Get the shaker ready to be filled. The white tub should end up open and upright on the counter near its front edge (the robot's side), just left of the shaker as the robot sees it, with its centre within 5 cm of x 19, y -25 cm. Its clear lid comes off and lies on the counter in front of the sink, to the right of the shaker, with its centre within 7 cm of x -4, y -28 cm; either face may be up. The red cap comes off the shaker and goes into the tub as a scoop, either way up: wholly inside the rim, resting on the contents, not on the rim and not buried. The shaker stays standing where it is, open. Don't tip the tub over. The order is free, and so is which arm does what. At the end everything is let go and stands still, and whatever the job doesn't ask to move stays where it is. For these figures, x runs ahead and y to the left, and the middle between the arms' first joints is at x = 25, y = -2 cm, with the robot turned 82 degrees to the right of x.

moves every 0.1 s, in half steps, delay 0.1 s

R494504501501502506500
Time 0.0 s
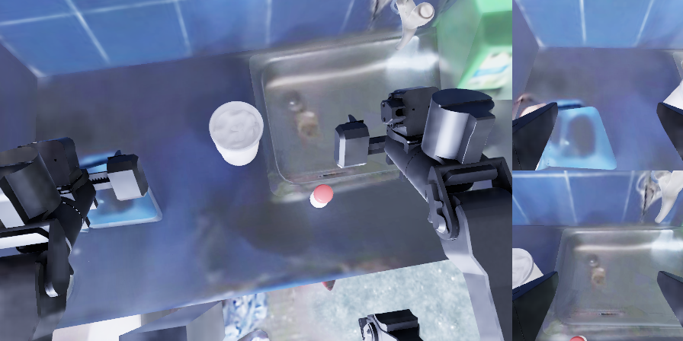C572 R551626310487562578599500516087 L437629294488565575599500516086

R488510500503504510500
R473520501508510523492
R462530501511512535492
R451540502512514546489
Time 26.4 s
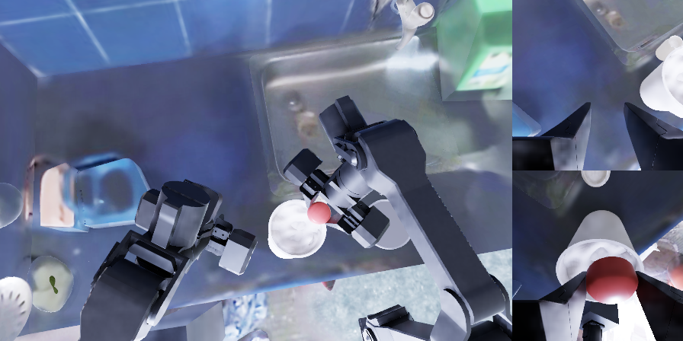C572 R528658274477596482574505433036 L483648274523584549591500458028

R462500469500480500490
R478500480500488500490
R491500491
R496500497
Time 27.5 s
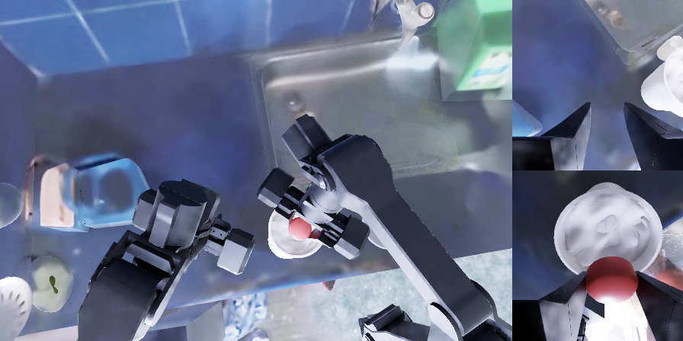C572 R521659268480596479583504444036 L483648274523584549591500458028

R502546508492502493490
R501548506494502494490
R500546500
R501542497
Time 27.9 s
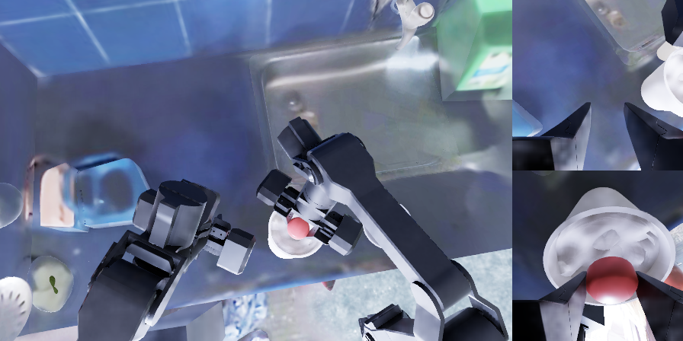C572 R521667269484595475582499442036 L483648274523584549591500458028

R500540496
R499528498
R499520498
R500510500
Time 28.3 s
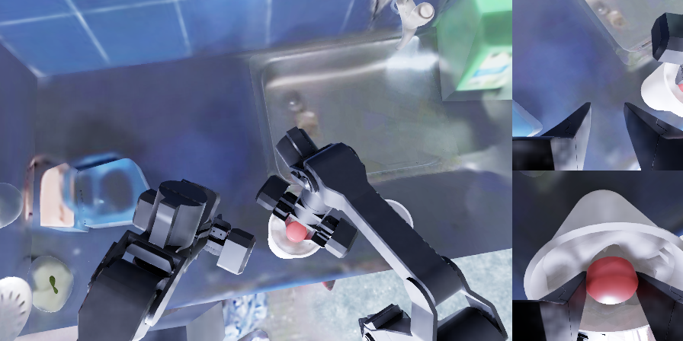C572 R521674268484595475582499442036 L483648274523584549591500458028

hold
hold
hold
R500500500500500500514
R502500499500500500511
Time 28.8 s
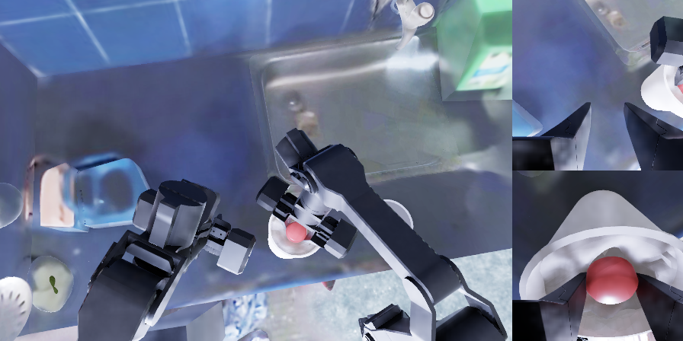C572 R521675268484595475582499442036 L483648274523584549591500458028

R500500500500500500510
hold
hold
hold
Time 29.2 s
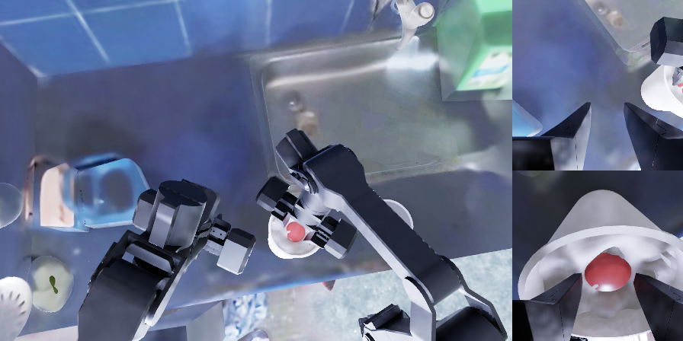C572 R521675268484595475582498442045 L483648274523584549591500458028

hold
R502490503
R503482505
R507458512504502503500
R511438515505502504500
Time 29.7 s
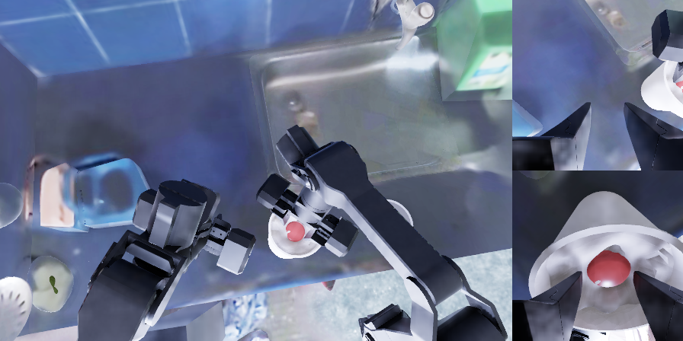C572 R521672269483595475581499442045 L483648274523584549591500458028

R513420520512508509500
R514414522517512514500
R511434519517510514500
R507456512512508509500
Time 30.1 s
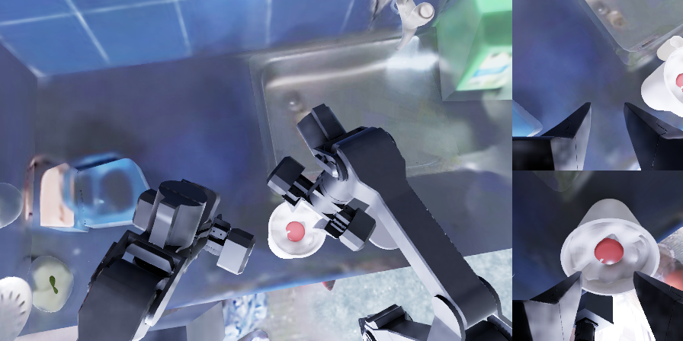C572 R524657273476596484578509438045 L483648274523584549591500458028

R502480503506504503500
R499492503
hold
hold
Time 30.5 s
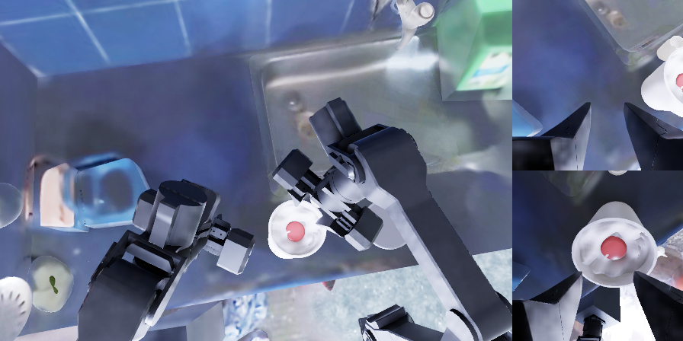C572 R524653274473596489576514436045 L483648274523584549591500458028

hold
hold
hold
hold
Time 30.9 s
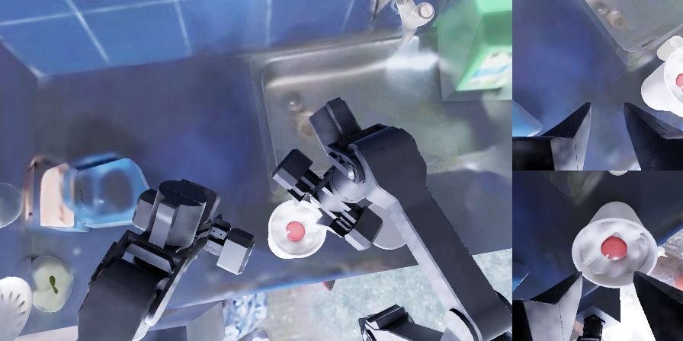C572 R524653274473596489576514436045 L483648274523584549591500458028

hold
hold
hold
hold
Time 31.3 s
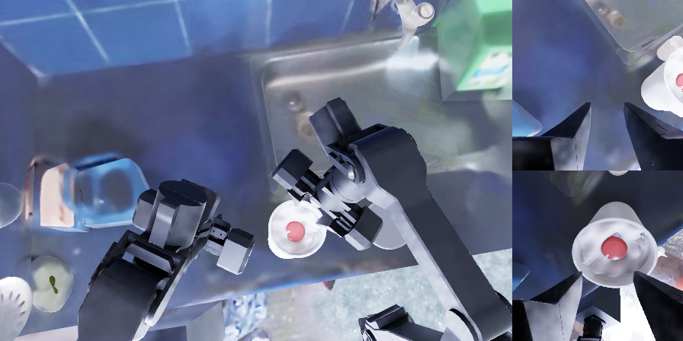C572 R524653274473596489576514436045 L483648274523584549591500458028

hold
hold
hold
hold
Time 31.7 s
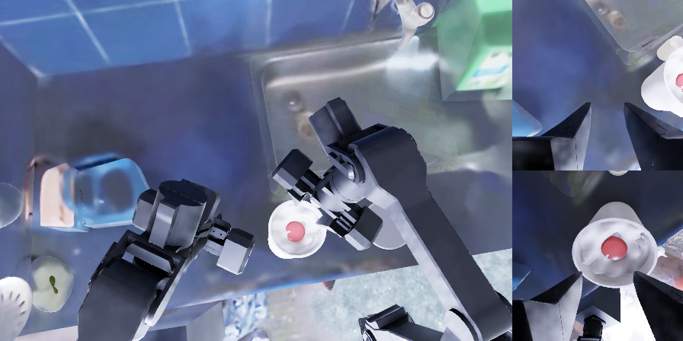C572 R524653274473596489576514436045 L483648274523584549591500458028

done
